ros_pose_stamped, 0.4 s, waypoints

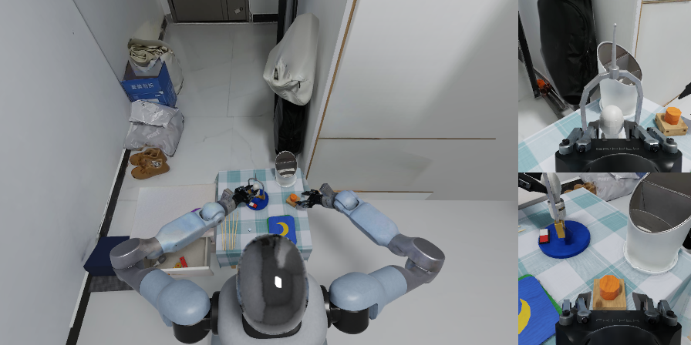R 551 -199 71, 45 54 -71, 76 -64 0, 60. L 587 24 138, 64 -62 -45, -70 -72 0, 34. Camera -81 20 1327, 54 -1 -84, -5 -100 -2
right_pose: {position: {x: 0.5514, y: -0.1987, z: 0.0711}, orientation: {x: -0.838, y: -0.389, z: -0.346, w: 0.162}}
right_gripper: {position: 0.0596}
left_pose: {position: {x: 0.5869, y: 0.0241, z: 0.1382}, orientation: {x: 0.791, y: -0.319, z: 0.484, w: 0.198}}
left_gripper: {position: 0.0345}

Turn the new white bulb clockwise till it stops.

right_pose: {position: {x: 0.5513, y: -0.1984, z: 0.0712}, orientation: {x: -0.838, y: -0.389, z: -0.345, w: 0.163}}
right_gripper: {position: 0.0602}
left_pose: {position: {x: 0.5884, y: 0.0238, z: 0.1390}, orientation: {x: 0.800, y: -0.294, z: 0.490, w: 0.180}}
left_gripper: {position: 0.0495}
